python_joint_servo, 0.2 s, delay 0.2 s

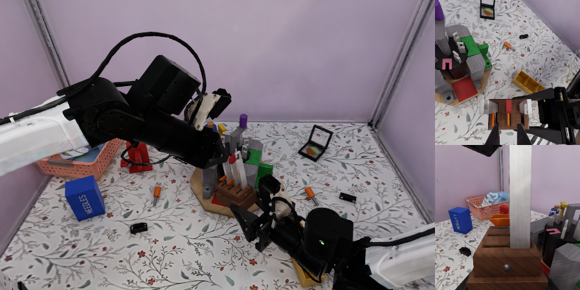R joints 70 90 29 57 24 2, 211 -35 193, 71 70 -3, 70 -71 0, 52. L joints -57 94 100 -50 3 -20, 237 16 302, 36 -64 -68, -69 -67 27, 18. Camera -171 12 679, 76 2 -65, 2 -100 0
right.servo_j([1.229, 1.566, 0.507, 0.999, 0.416, 0.037])
right.gripper.move(0.052)
left.servo_j([-0.986, 1.647, 1.738, -0.870, 0.046, -0.351])
left.gripper.move(0.018)

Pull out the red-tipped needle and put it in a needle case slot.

right.servo_j([1.227, 1.567, 0.502, 0.988, 0.412, 0.037])
right.gripper.move(0.012)
left.servo_j([-0.910, 1.613, 1.695, -0.871, 0.102, -0.306])
left.gripper.move(0.019)
